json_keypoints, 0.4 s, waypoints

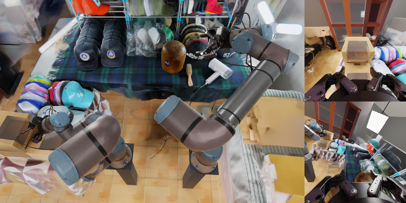R 439 -170 498, 40 73 -56, 90 -19 40, 87. L 68 696 179, 5 74 -67, 100 -8 -1, 88. Camera -346 7 1198, 53 5 -85, 5 -100 -2
{"right": {"points": [391.0, -257.9, 564.4, 390.8, -160.2, 476.7, 486.7, -180.4, 518.9]}, "left": {"points": [62.2, 607.8, 259.4, 121.8, 692.3, 178.2, 14.6, 700.6, 179.3]}}

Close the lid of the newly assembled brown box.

{"done": true}
